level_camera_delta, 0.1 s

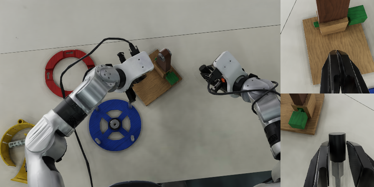R 175 863 290, -58 62 53, 68 1 74, 20. L 11 865 281, 57 76 31, 43 5 -90, 0. Camera 919, 0 97 26, 100 0 0

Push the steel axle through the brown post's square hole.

R493478511512523524480 L457513500482498524500
